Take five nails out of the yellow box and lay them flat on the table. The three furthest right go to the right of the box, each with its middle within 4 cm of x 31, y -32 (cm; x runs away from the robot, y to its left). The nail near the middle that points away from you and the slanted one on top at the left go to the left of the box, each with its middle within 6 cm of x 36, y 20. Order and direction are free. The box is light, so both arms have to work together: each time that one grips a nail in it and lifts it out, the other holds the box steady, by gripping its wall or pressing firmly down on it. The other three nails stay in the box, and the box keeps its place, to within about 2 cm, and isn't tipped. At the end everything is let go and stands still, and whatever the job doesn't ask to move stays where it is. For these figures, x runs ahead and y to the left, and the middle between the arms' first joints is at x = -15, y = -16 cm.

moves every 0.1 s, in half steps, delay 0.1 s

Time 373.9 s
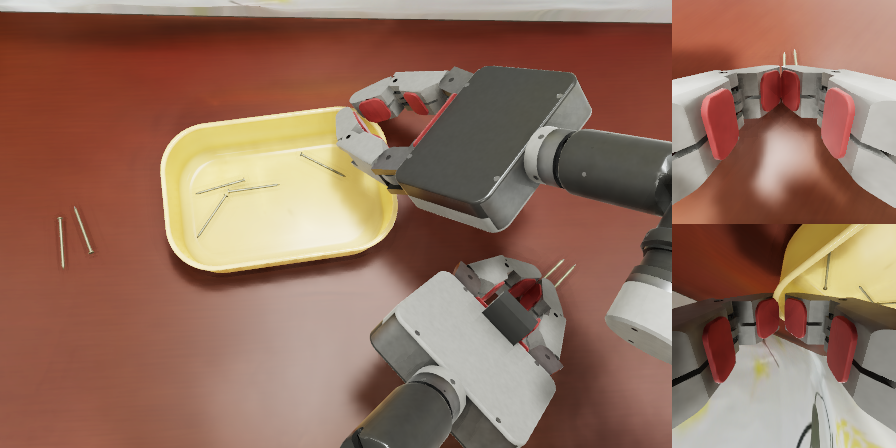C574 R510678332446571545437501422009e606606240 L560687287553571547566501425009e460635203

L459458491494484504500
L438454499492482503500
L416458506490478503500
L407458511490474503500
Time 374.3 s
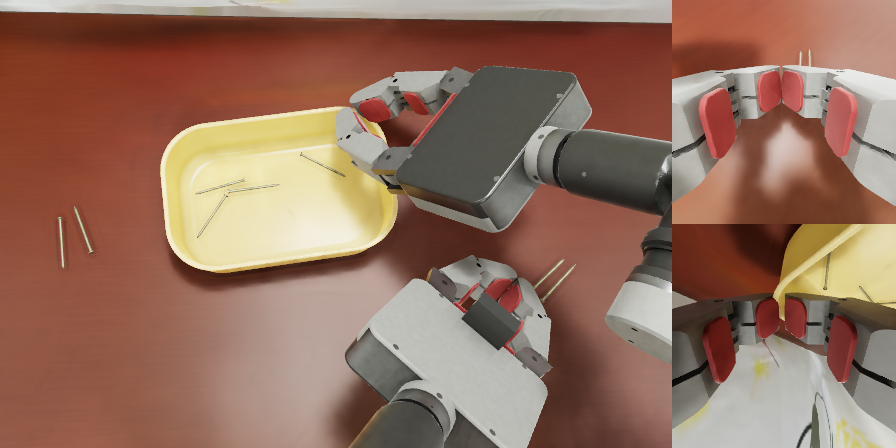C574 R510678332446571545437501422009e606606240 L551680285546574549573500432009e462634202

L403458513490474503500
L401468523490482505500e479480544
L400476532490490507500e462476561
L395482544493496511500
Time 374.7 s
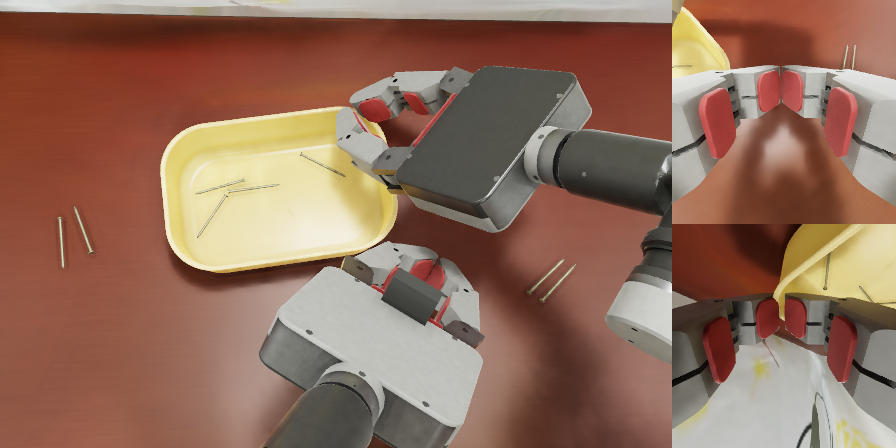C574 R510678332446571545437501422009e606606240 L527672289534580549584497446009e460631208

L399490550493498511500
L412500557494500506500
L424508562496502504500e428472552
L445524568500508502500e419480540
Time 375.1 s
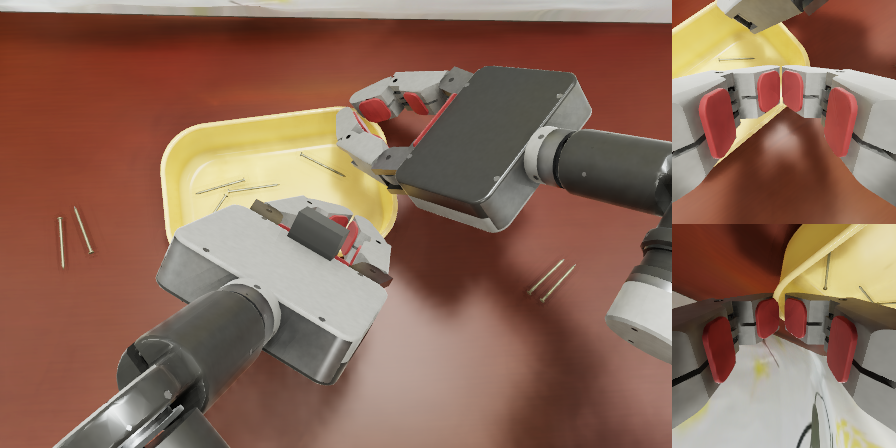C574 R510678332446571545437501422009e606606240 L507671299529585545584500446009e452626218

L462534577506514500500
L480534558506514496500
L493528539506512496500
L502526526506514496500
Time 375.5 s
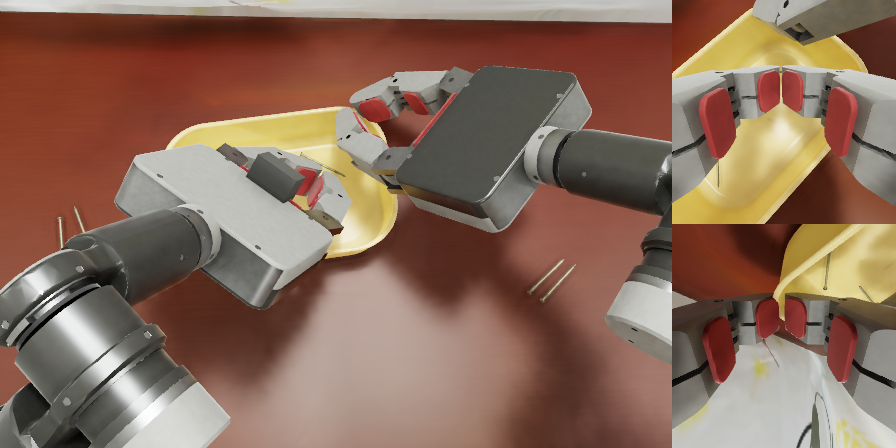C574 R510678332446571545437501422009e606606240 L501678313535582545578500438009e439624223

L507522518506514494500
L509522513506514494500
L513524513506514496500
L511520513504512496500
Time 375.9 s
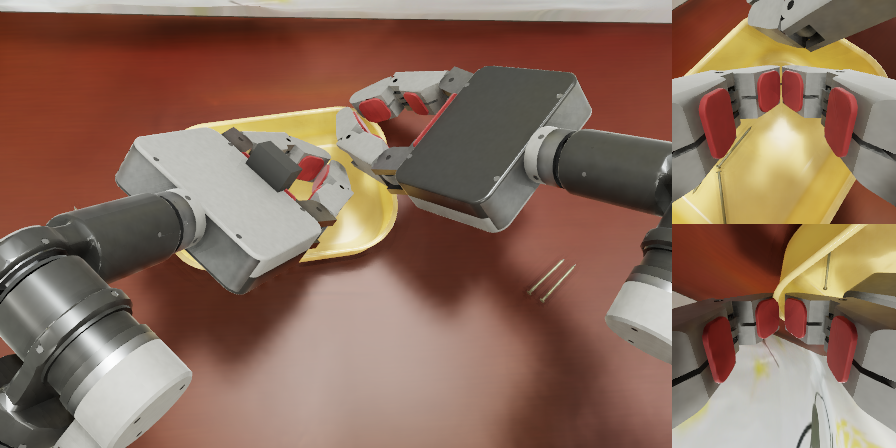C574 R510678332446571545437501422009e606606240 L503682318544578544571501429009e435625222

L511516511504512496500
L513512515504510496500
L515510517502508496500
L513506517502506496500
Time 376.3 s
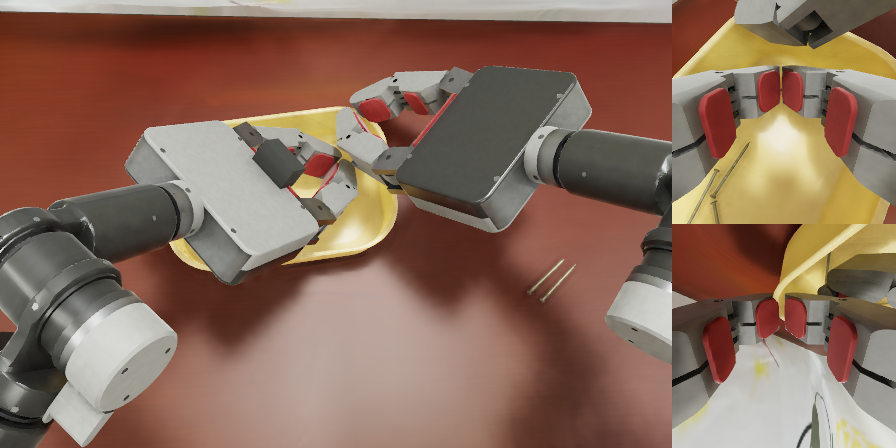C574 R510678332446571545437501422009e606606240 L506686320550576542564500423009e433624223

L513504515502504498500
L507502508
hold
hold
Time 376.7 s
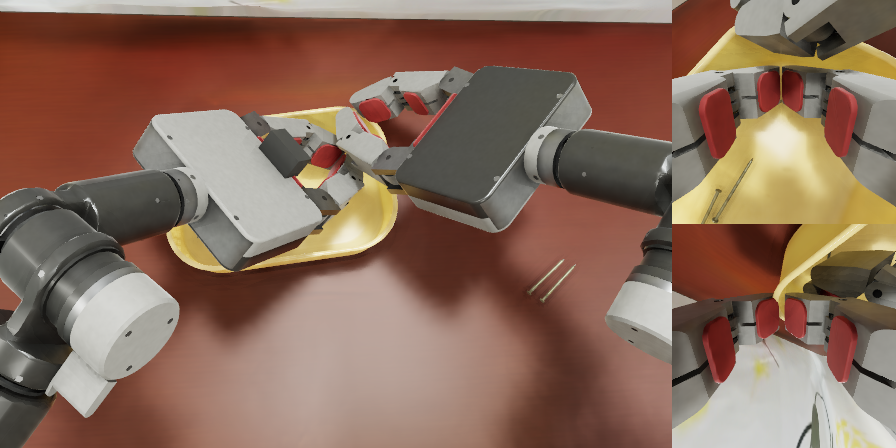C574 R510678332446571545437501422009e606606240 L508687322552575541562500422009e433621225

hold
L502504502
L504508504
L502506502
L500504500
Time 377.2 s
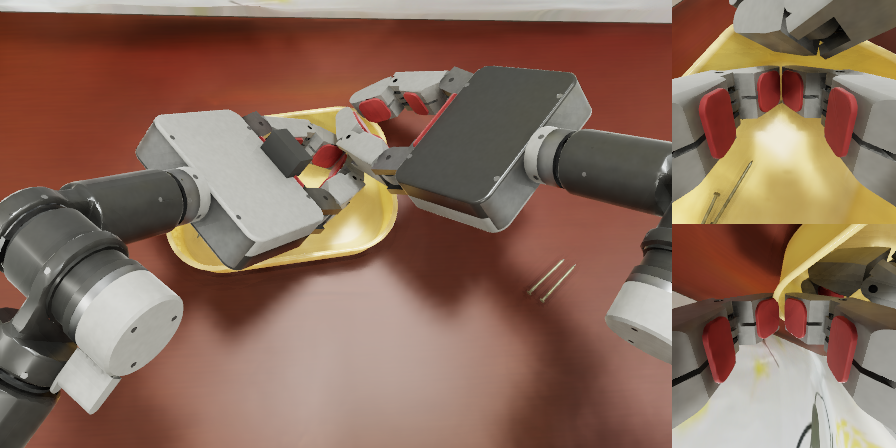C574 R510678332446571545437501422009e606606240 L509688323552575541562500422009e434621225

L500506500
L500506500
L498502498500494500500
L496500496500486502500
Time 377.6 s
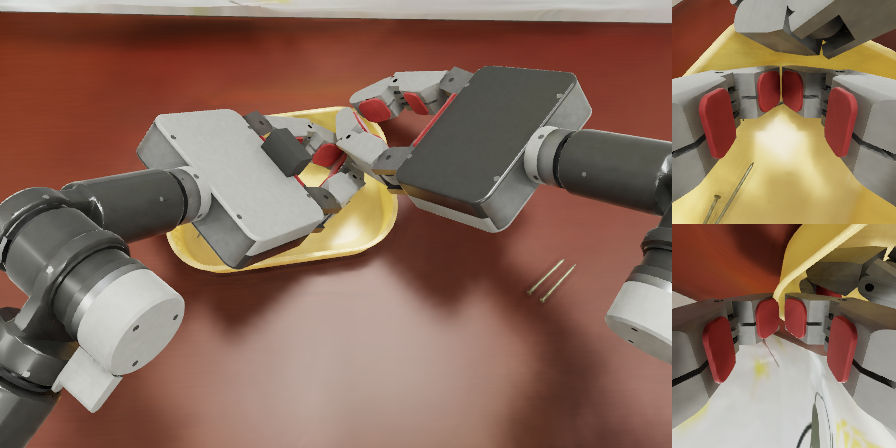C574 R510678332446571545437501422009e606606240 L508688324551575542563500423009e434621224

L498502496498492502500
L498502494498494500500
L494498496500488500500
L498502496498492500500
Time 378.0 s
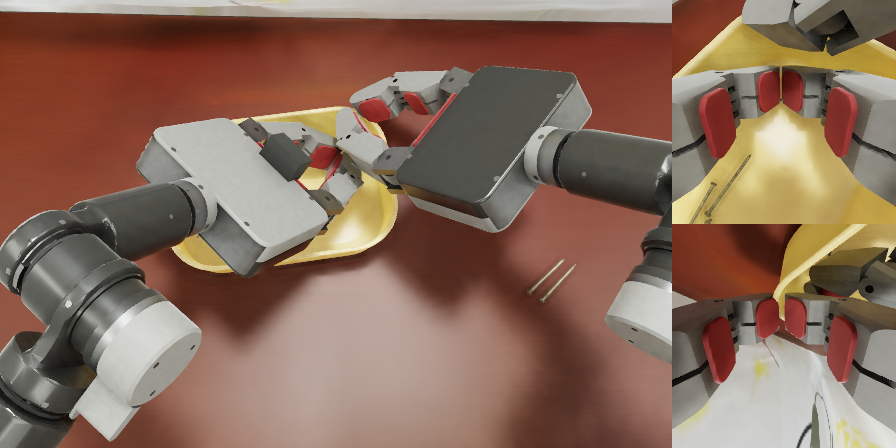C574 R510678332446571545437501422009e606606240 L507688323547575546569500428009e436624222

L500502494498492502500
L496500496498490502500
L498502496498492500500
L498500498
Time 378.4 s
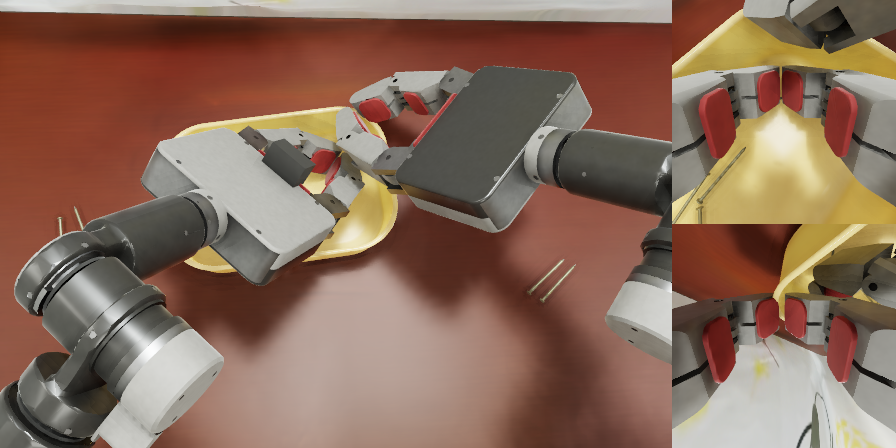C574 R510678332446571545437501422009e606606240 L506688322543576548574500433009e438627220

L498500496500496500500
L498500496498492502500
L500502494498492502500
L500500496498494500500
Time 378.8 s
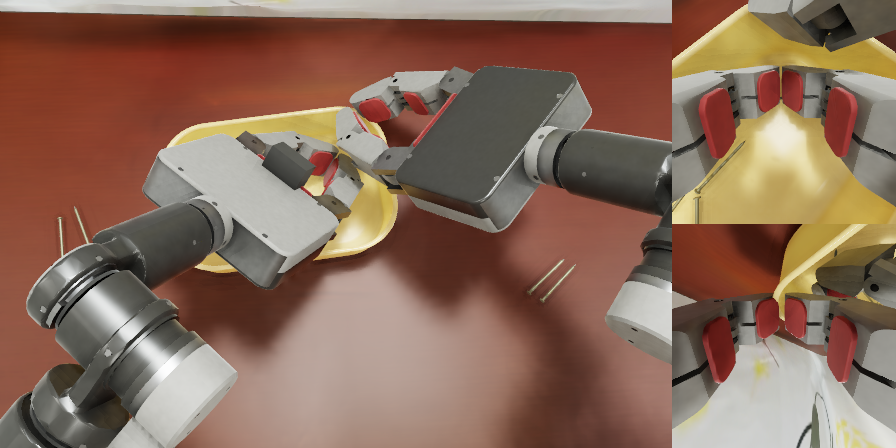C574 R510678332446571545437501422009e606606240 L506688322540577549577501436009e439628219

L500502496498494500500
L498500496500494500500
L498500496498494500500
L498502496498494502500
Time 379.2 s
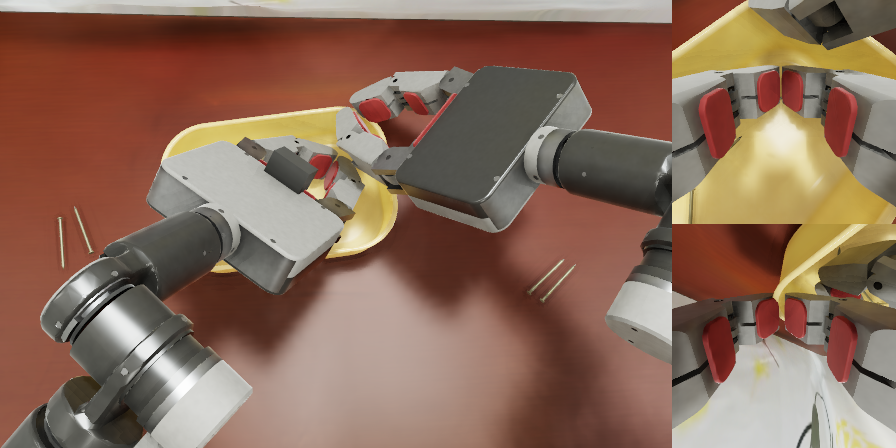C574 R510678332446571545437501422009e606606240 L505688321538578550580500440009e441629218

L500498496498494502500
L500500496498494500500
hold
Le490500503
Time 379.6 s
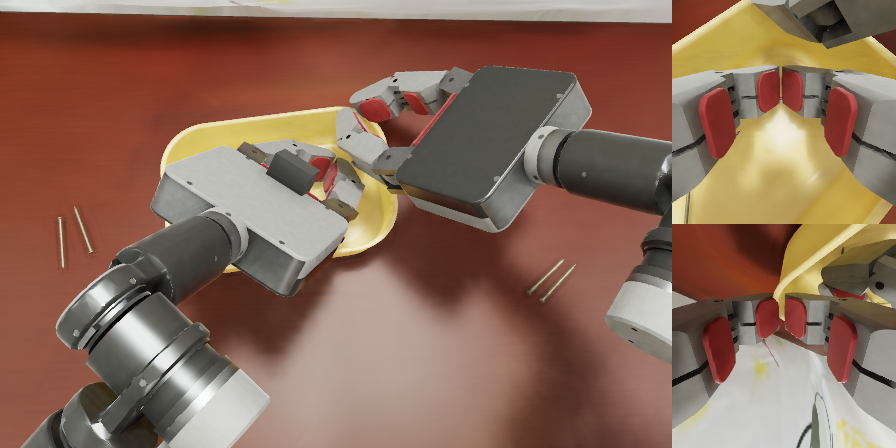C574 R510678332446571545437501422009e606606240 L505688320535579551582500443009e443629218

Le490498503
hold
hold
hold
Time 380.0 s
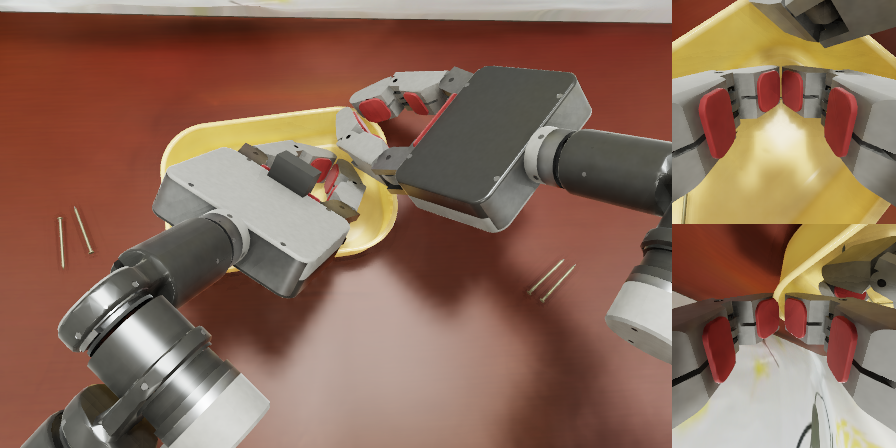C574 R510678332446571545437501422009e606606240 L505688320535579551582500443009e442629218

L498500496498494500500
L497500492498490502500
L500500494498492502500
L500502494498492500500
L500500494498490500500
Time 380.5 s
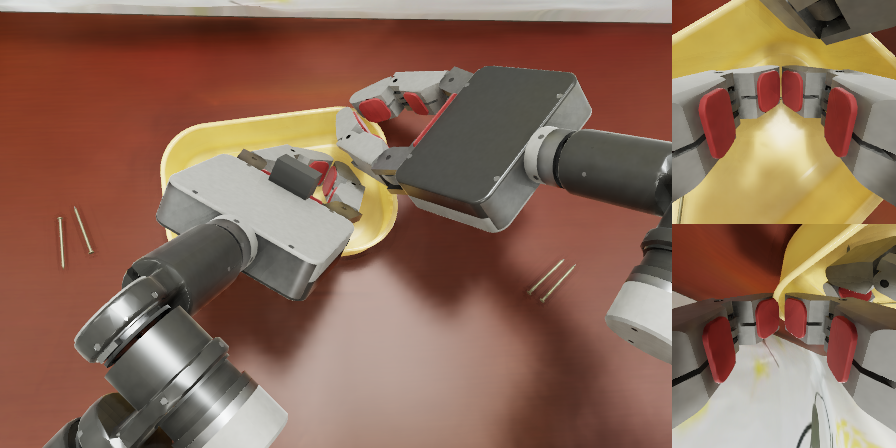C574 R510678332446571545437501422009e606606240 L504688319531580552585500448009e444629217

L499500492498490502500e498496506
L500500494498494502500e491494509
L498500496498496502500
L500500496498494500500
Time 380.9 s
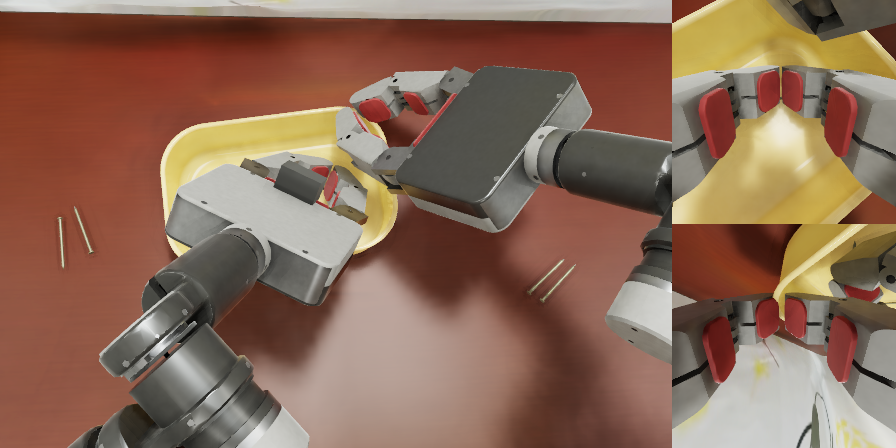C574 R510678332446571545437501422009e606606240 L504688318527581553589500453009e445629217

L500500496498494500500
hold
L500500496500496500500
L500500496500492500500e492496507
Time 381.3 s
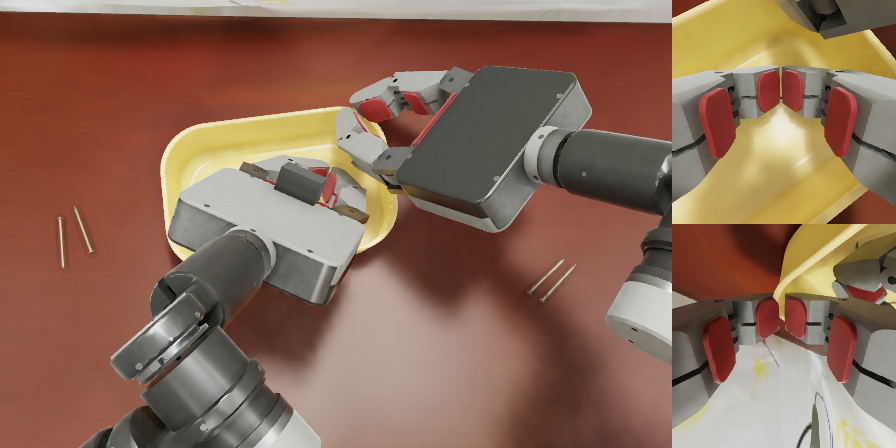C574 R510678332446571545437501422009e606606240 L504688317525581552590500457009e446628218

L502502494498494500500e493494511
L498500498498496502500
L498500498
L500500496498494500500
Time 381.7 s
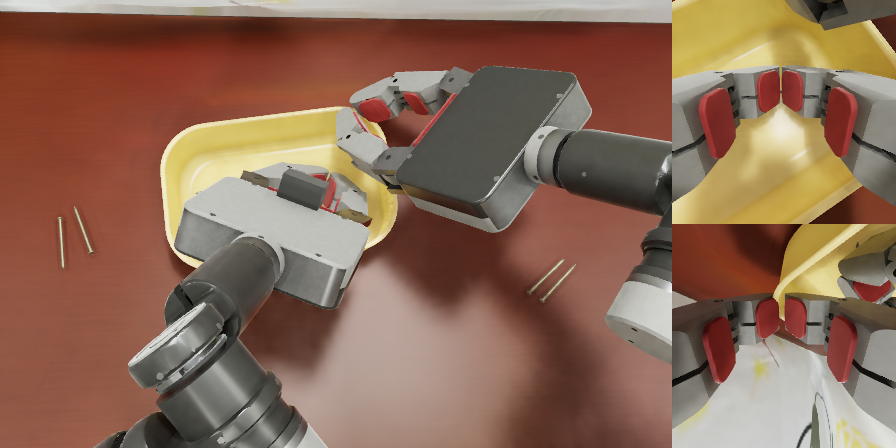C574 R510678332446571545437501422009e606606240 L503689316522582552592500461009e446628218

L500502494498492500500
L502498498
L500500500
hold
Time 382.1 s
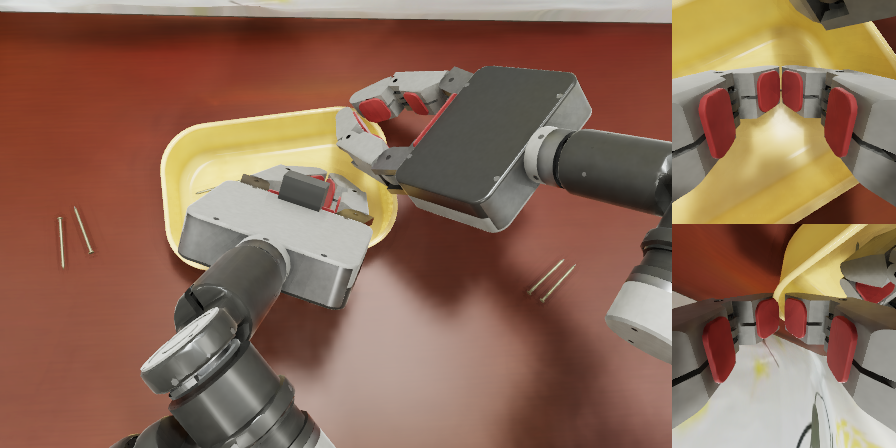C574 R510678332446571545437501422009e606606240 L503689315520583553594500465009e447627218

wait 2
L500494500500500500539
L502486500500500500539
L496484502500498502513
L492486505500498504500
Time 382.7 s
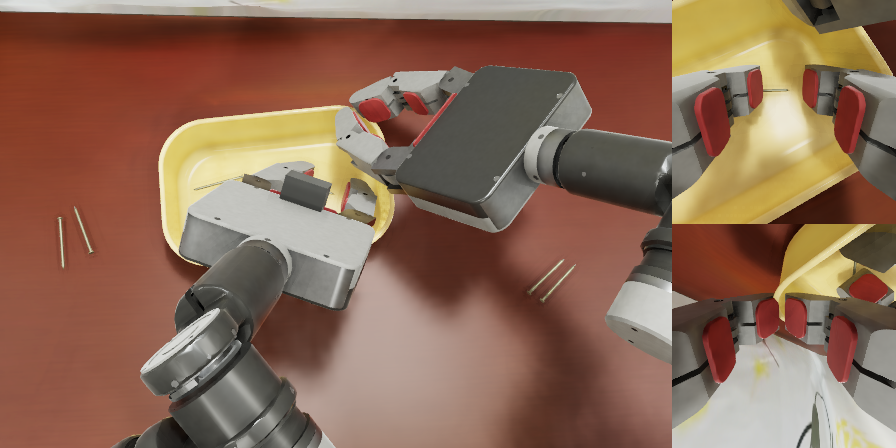C574 R510678332446571545437501423009e606606240 L503688315519583552594500465046e448627218

L494490506
L496496504502498502500
L496498504
L498498504e491492511
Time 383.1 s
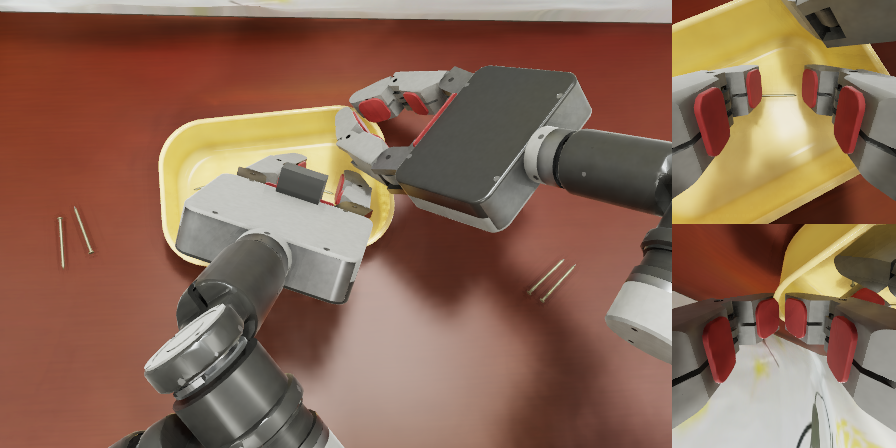C574 R510678332446571545437501423009e606606240 L502685316517583554594502466047e448626219

L496500502500500502500e491492511
L494498504
hold
hold
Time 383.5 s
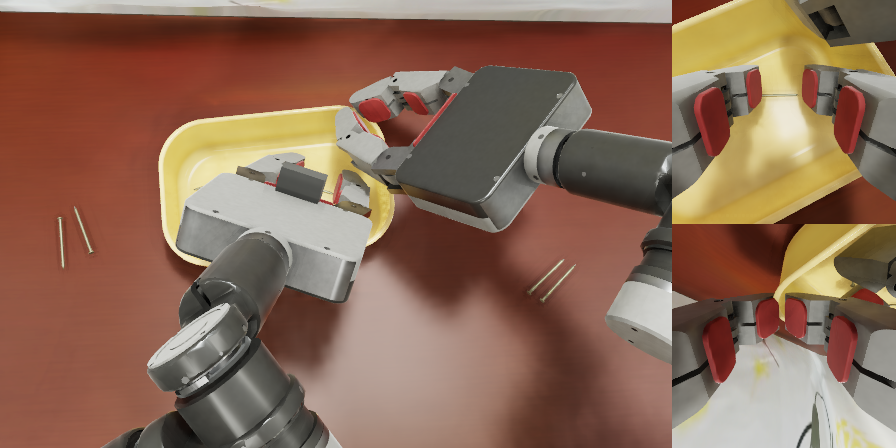C574 R510678332446571545437501423009e606606240 L501686317516583554594503466047e447625221

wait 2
L500502502496506502471
L500502504490510503471
L498500506494506500500
L500498506494506500500
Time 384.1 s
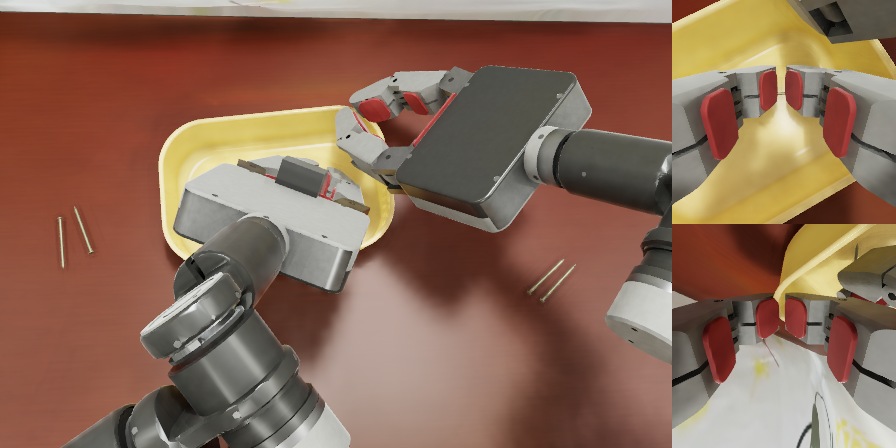C574 R510678332446571545437501423009e606606240 L501687316517585550593504462017e447622223

L502502504492510501500
L500498506494508500500
L498500504494506502500e488468523
L498502504494508504500e490464525
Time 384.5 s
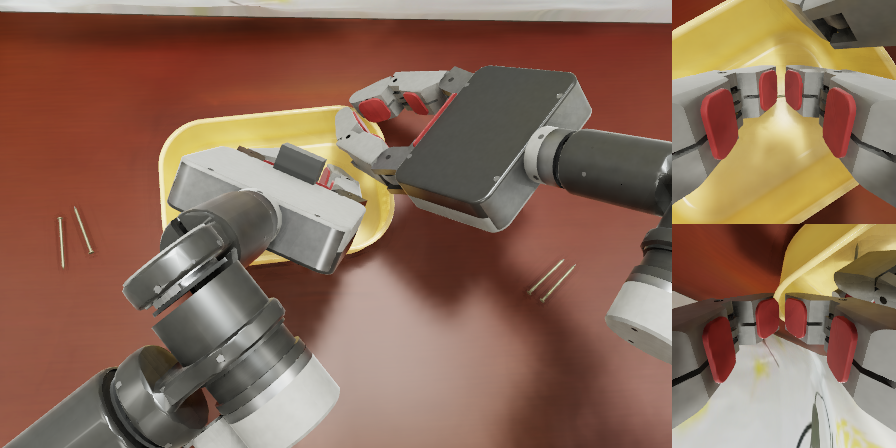C574 R510678332446571545437501423009e606606240 L502687317520588544590502456017e447616227

L496502506494508504500
L500500504
L500498504496504502500
L500502504494508502500
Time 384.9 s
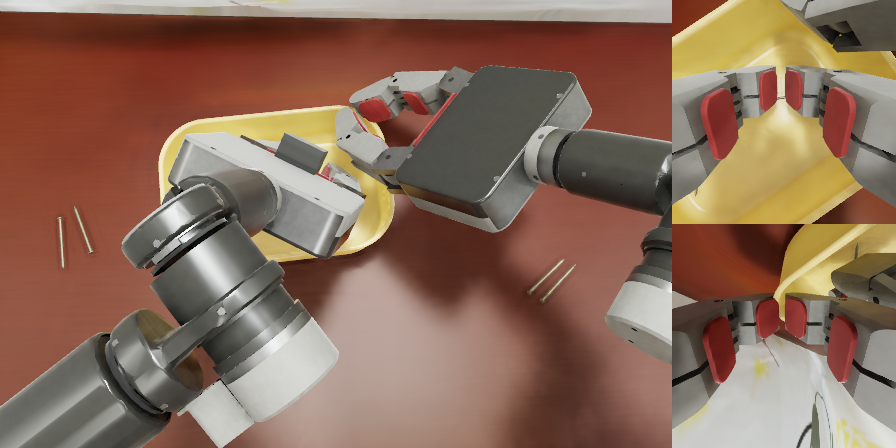C574 R510678332446571545437501423009e606606240 L501687318519590539588502452017e446610231

L500500506496508502500
L500500504496506502500
L500502502e493478511
Le488490507
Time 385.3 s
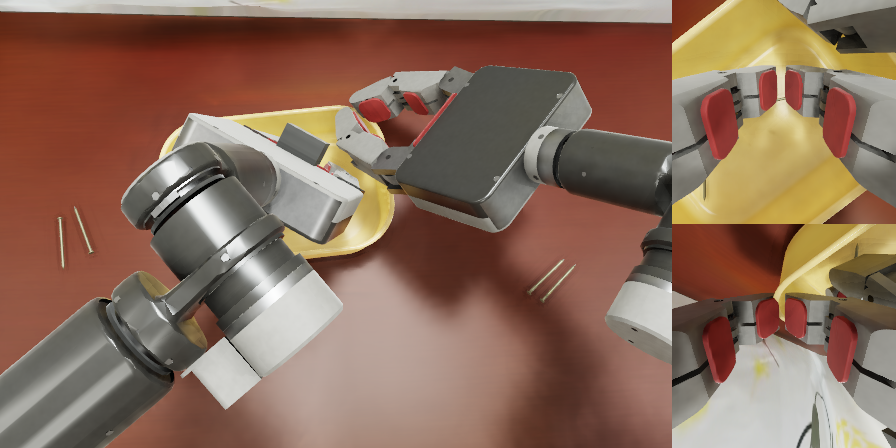C574 R510678332446571545437501423009e606606240 L501688319520591535585502448017e448605233

L498502502
L500504500
hold
hold
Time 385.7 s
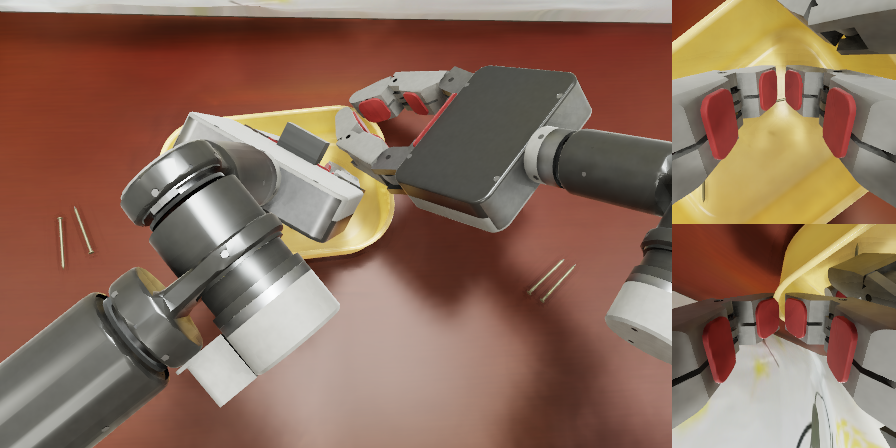C574 R510678332446571545437501423009e606606240 L501688319520592535585502448017e447603234

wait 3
L500504500
L500504500
hold
L500502500
L500504500
L500504500
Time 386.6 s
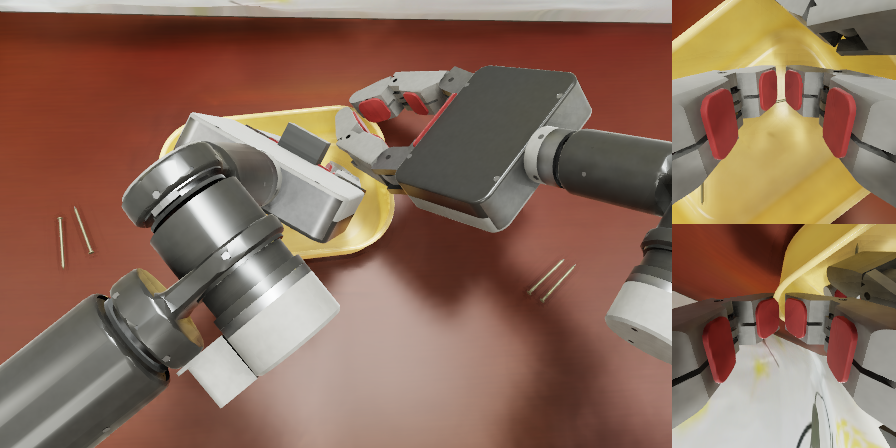C574 R510678332446571545437501423009e606606240 L502688319520591535585502448017e447604234

L500504500
hold
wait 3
L498500498502490500500
L494500498504482498500
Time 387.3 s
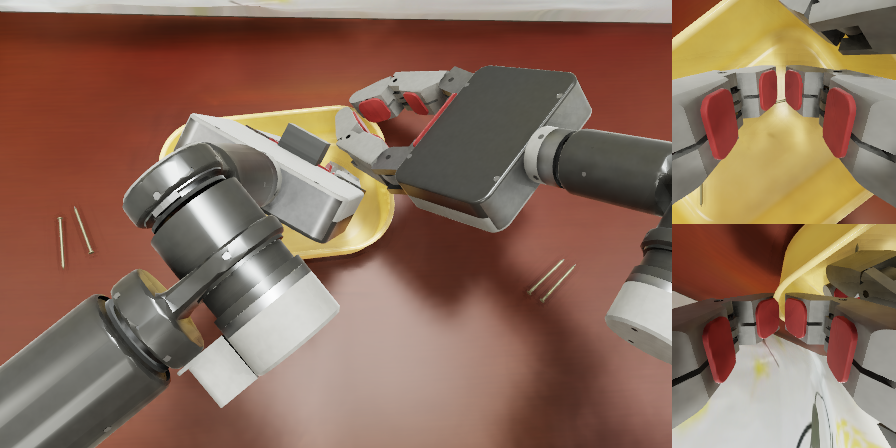C574 R510678332446571545437501423009e606606240 L502689319519591536586502449017e447604233

L496502496502482498500
L496502496502480498500
L498500498504480498500
L496502496502482500500
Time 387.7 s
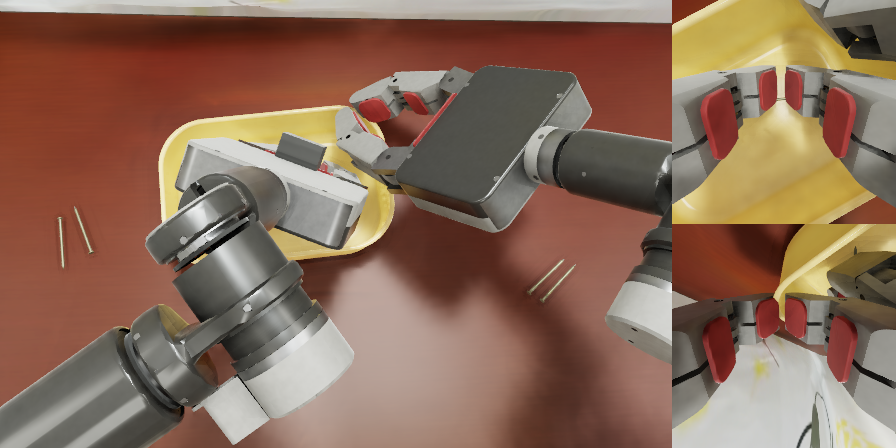C574 R510678332446571545437501423009e606606240 L500689319515590541593501463017e447609231

L498500496502482500500
L498500496504480498500
L496502496504486498500
L494502498502494500500
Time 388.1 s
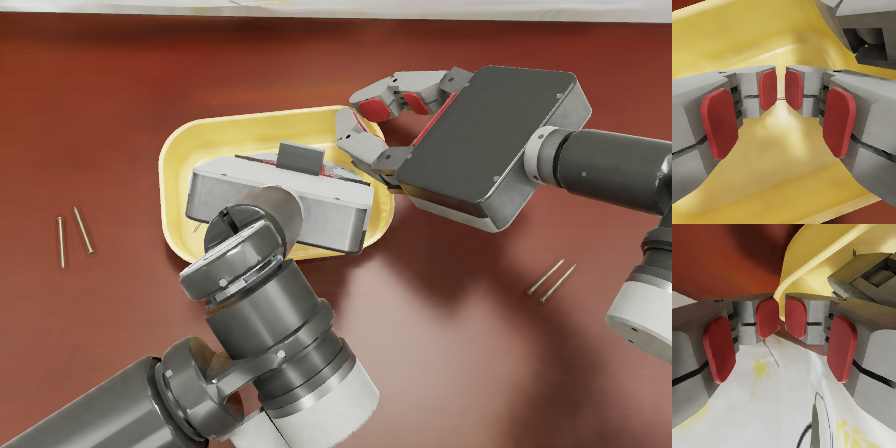C574 R510678332446571545437501423009e606606240 L499689319510589545597501477017e449612229

L492500499502494500500
L492500499502494500500
L492502499502496500500
L490500499502494500500
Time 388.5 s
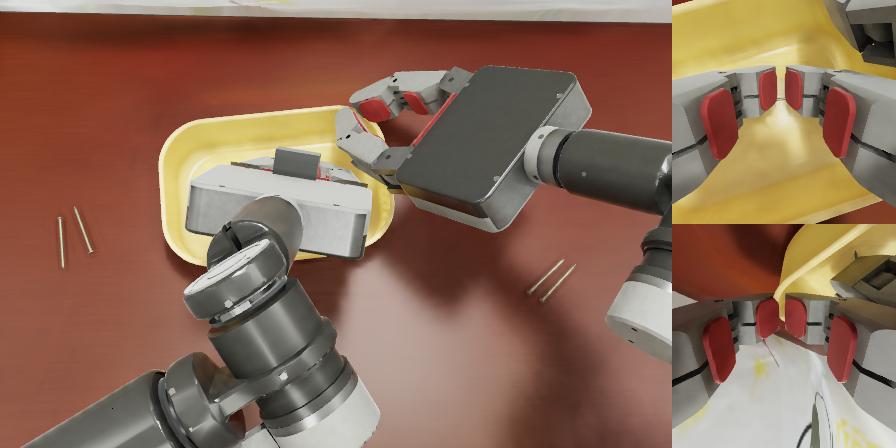C574 R510678332446571545437501423009e606606240 L498689319508588547598501481017e449614228

L490500499502494500500
L492500499502496500500
L496502498
hold
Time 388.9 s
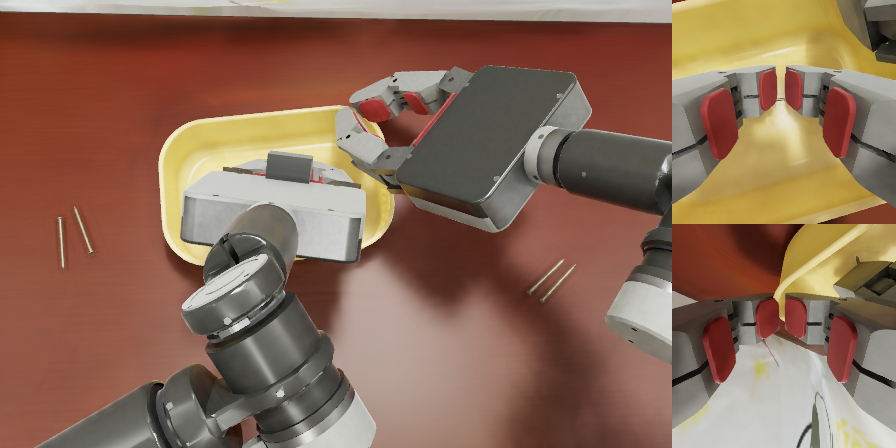C574 R510678332446571545437501423009e606606240 L496689318506587548599501485017e448616227

hold
hold
L498500498500494498500
L496500498500490496500
L498500496502490498500
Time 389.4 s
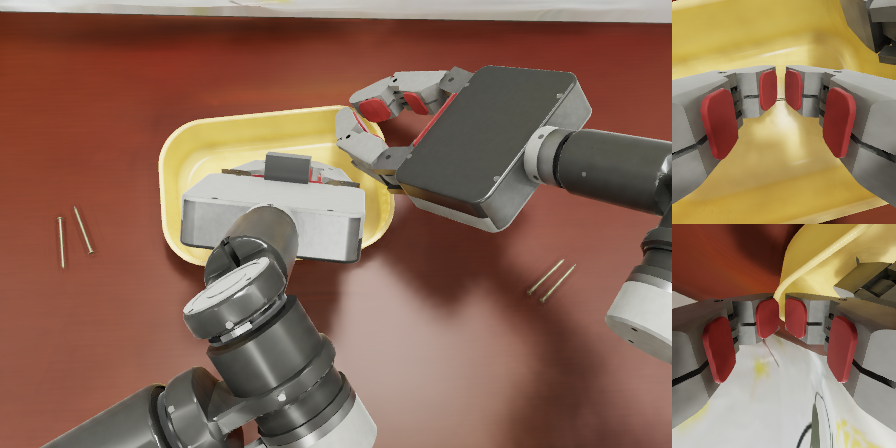C574 R510678332446571545437501423009e606606240 L496689318506587549599501487017e448616227

L498500496502488498500
L498502496502488498500
L498500494502490498500
L496500494498494498500
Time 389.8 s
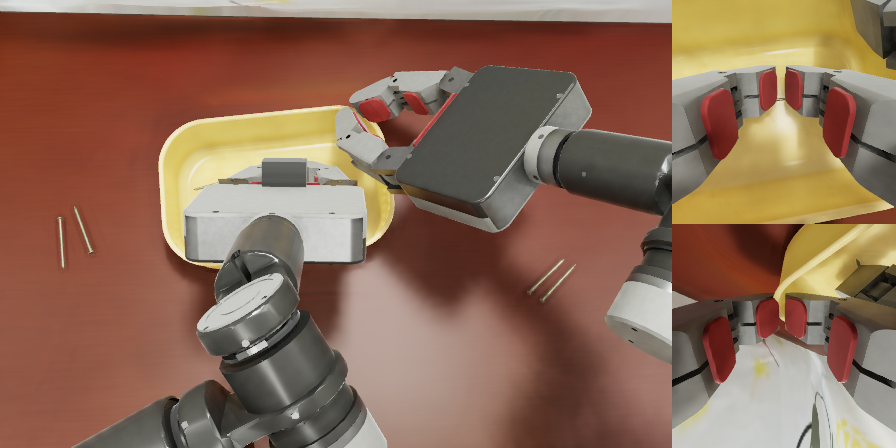C574 R510678332446571545437501423009e606606240 L494689318503586551600499497017e450618226

L492502497
L490500499498496500500e506502498
L490500499e508500497
L494500498498496500500
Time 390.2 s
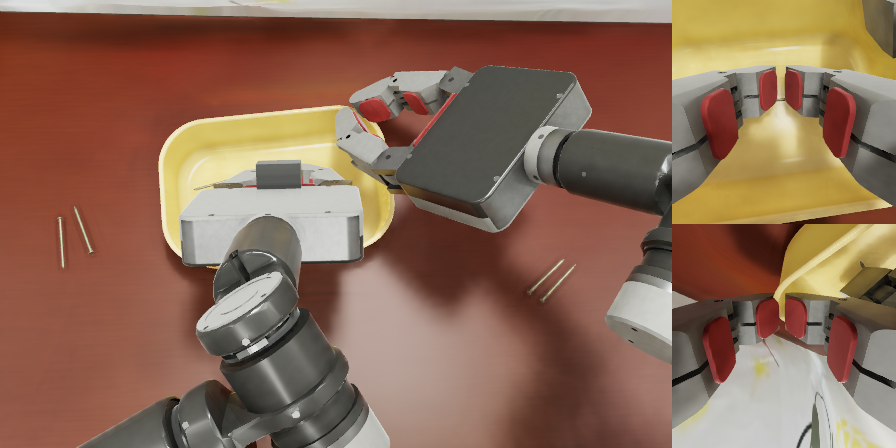C574 R510678332446571545437501423009e606606240 L493689317502587549600498500017e450618225

L492502499
L490500499498498500500
L490500499496496498500
L494500498
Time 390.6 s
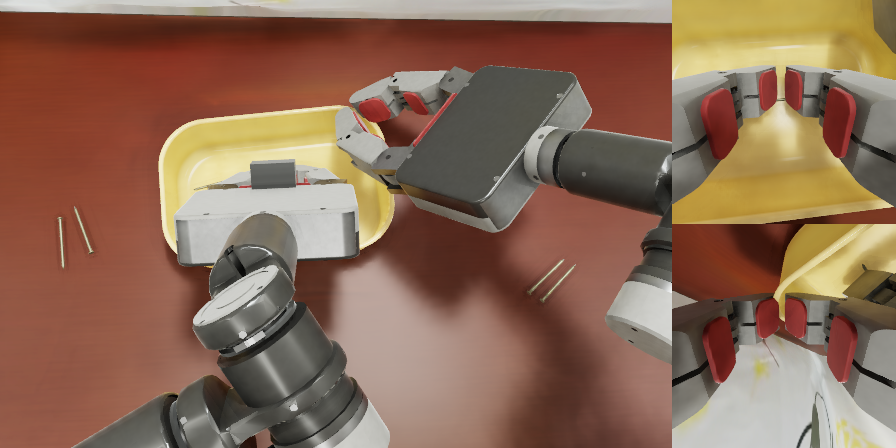C574 R510678332446571545437501423009e606606240 L491689317501588548600498502017e451618225

hold
hold
hold
L496500500500494502500
L492500497500486500500
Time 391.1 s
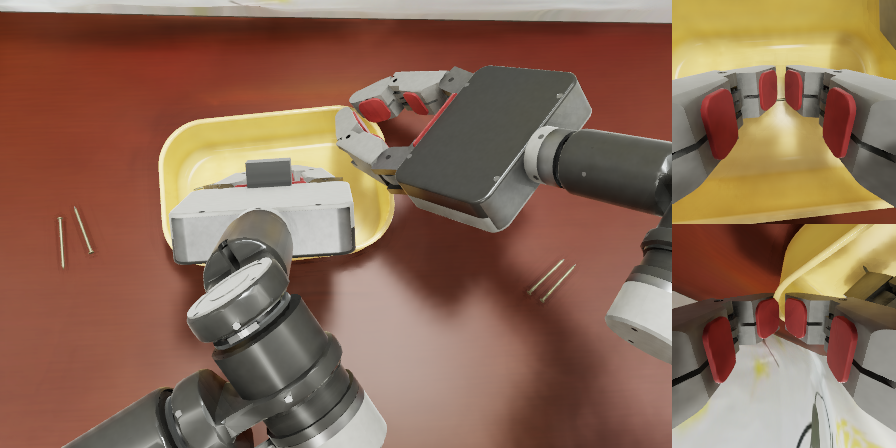C574 R510678332446571545437501423009e606606240 L490689316500588547600498504017e451617226

L494500494500484500500
L494500496498486500500
L494500496498486500500
L492500497500484500500
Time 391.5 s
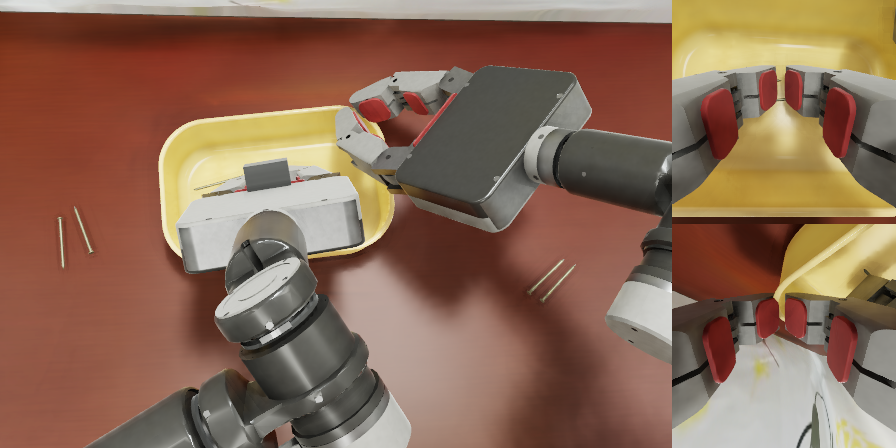C574 R510678332446571545437501423009e606606240 L489689316494588546599498516017e454615226

L492500495500484500500
L494500494498484500500e507482510
L494498494498484500500e505480510
L492498497500486500500
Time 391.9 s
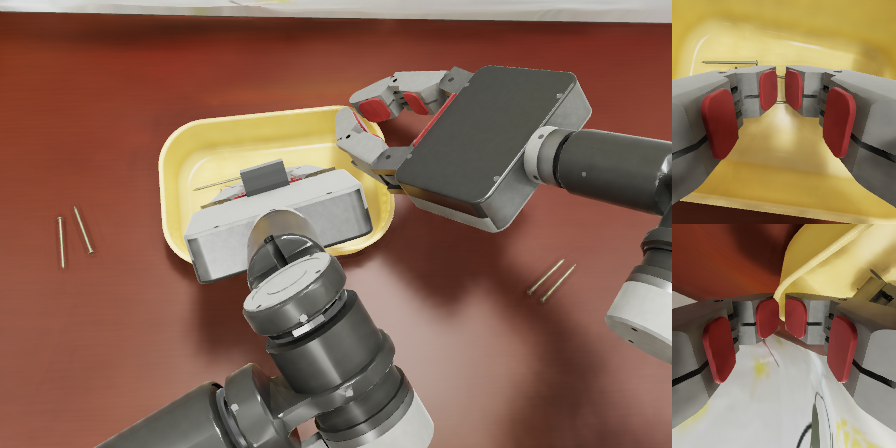C574 R510678332446571545437501423009e606606240 L487689315489589544596498529017e457612227

L496500494500486500500
L494498494500484500500
L494498494500484500500
L494500494500484500500
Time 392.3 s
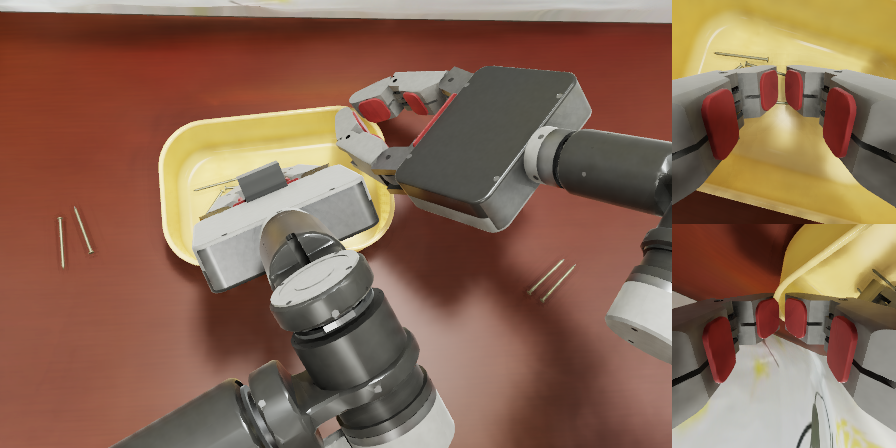C574 R510678332446571545437501423009e606606240 L485689313483589543592498539017e460609227

L496500494500484500500
L496498494500486500500
L498498496502492500500e500492504
hold
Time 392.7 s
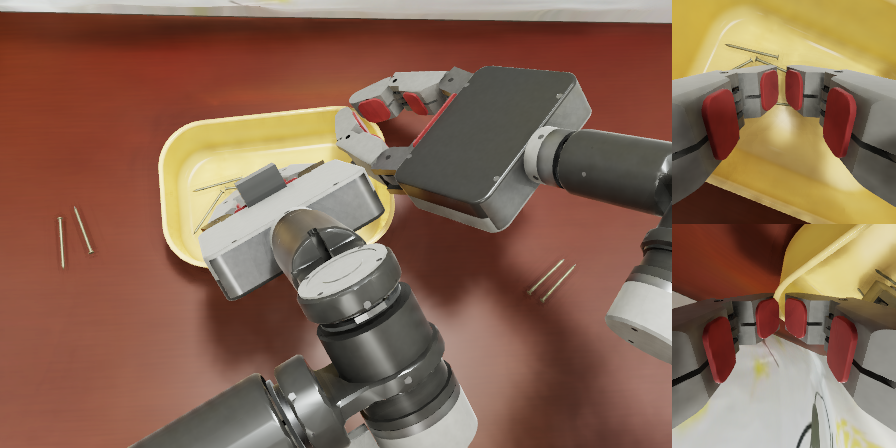C574 R510678332446571545437501423009e606606240 L484689312479589541587498549017e463606227

hold
hold
hold
L500494500498500500500
L500490500496500498500
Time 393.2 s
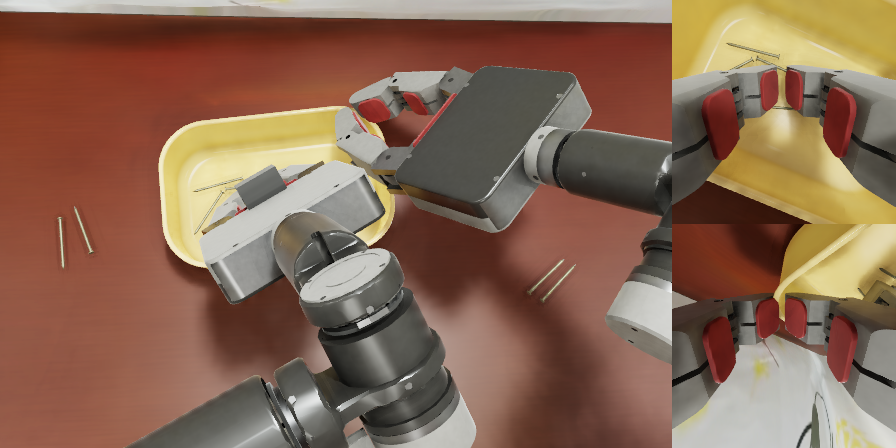C574 R510678332446571545437501423009e606606240 L484689312479589541587498550017e462606228

L498492502494514498500
L496496504492528499500
L494498502492528497500
L494498502494528498500
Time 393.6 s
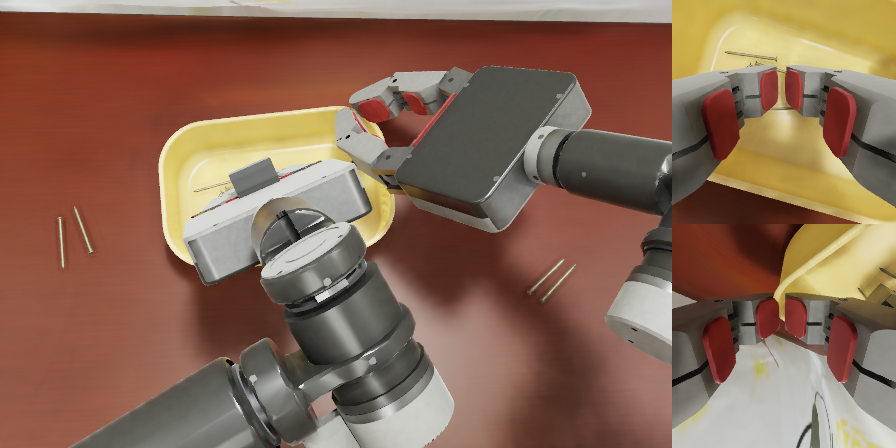C574 R510678332446571545437501423009e606606240 L483688312485591538593500537017e458606229

L496498502494528498500
L496498500492528499500
L494500500494528500500e463496513
L496500500496526500500e463498511
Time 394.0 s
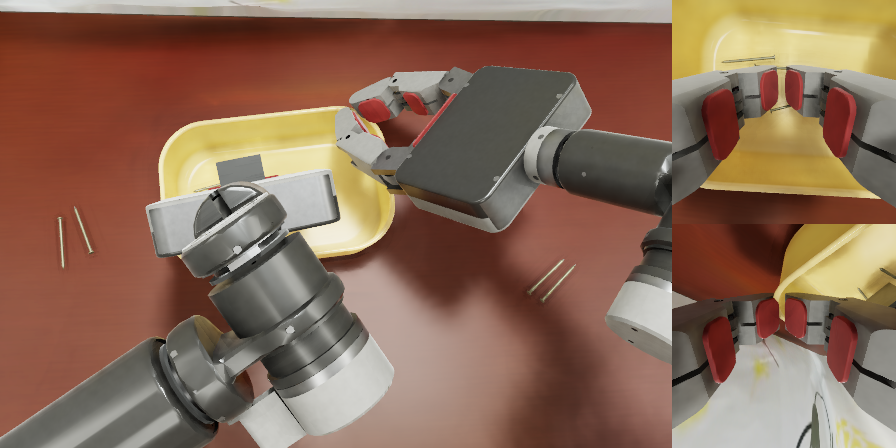C574 R510678332446571545437501423009e606606240 L482688311493593535598501518017e452608231

L494500498496526500500
L496500498496526500500
L496500500496526500500
L496500500496526500500
